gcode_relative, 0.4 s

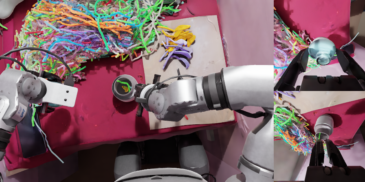R 241 31 132, 33 42 -84, -93 31 -22, 10. L 253 257 133, -1 1 -100, -96 29 1, 67. Camera 156 -17 718, 14 8 -99, -10 -99 -10

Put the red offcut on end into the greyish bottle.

T1 G91 G1 X-21.1 Y-37.5 Z-22.4 A-9.5 B6.5 C-2.1 S26.5
T2 G91 G1 X0.0 Y0.0 Z0.0 A0.0 B0.0 C0.0 S54.8
